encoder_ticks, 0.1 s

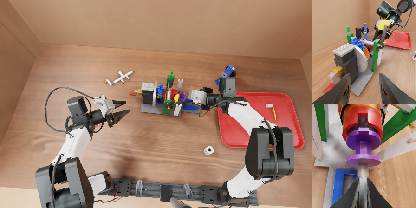R joints 5 108 66 -16 -41 -80, 420 -102 93, 34 69 -64, 90 -6 42, 10. L joints 20 81 34 3 78 43, 310 195 181, 50 -86 -13, -87 -50 2, 41. Camera 36 57 868, 40 1 -92, 7 -100 2
2110,3279,2797,1869,1585,1142,10,2280,2968,2436,2080,2933,2532,41

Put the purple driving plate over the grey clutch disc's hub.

2110,3284,2789,1869,1596,1139,0,2280,2968,2436,2080,2933,2532,41
